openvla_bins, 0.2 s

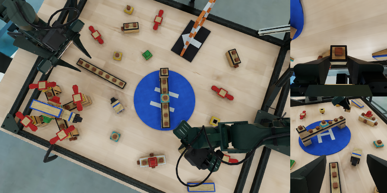R -195 -107 593, 73 57 38, -57 81 -11, 49. L 143 197 683, -46 49 74, 69 72 -5, 31. Camera 766, -1 -15 -99

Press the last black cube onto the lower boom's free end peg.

128 128 128 128 128 128 159 116 111 118 177 146 115 66
